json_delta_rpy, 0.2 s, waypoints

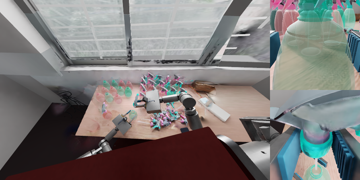R 312 -71 270, 24 88 -41, 96 -26 0, 30. L 314 -40 98, 57 -82 0, -82 -57 0, 63. Base. Head -11 51. Camera 60 -15 754, 61 -12 -78, -20 -98 0

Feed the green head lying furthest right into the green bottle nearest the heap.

{"right": {"position": {"x": 0.1, "y": 1.3, "z": -0.7}, "grip": 0.31}, "left": {"position": {"x": 0.0, "y": 0.2, "z": -0.1}, "rotation": {"roll": 0.6, "pitch": 0.0, "yaw": -0.2}, "grip": 0.77}, "head": {"pan": 0.2, "tilt": -0.1}}
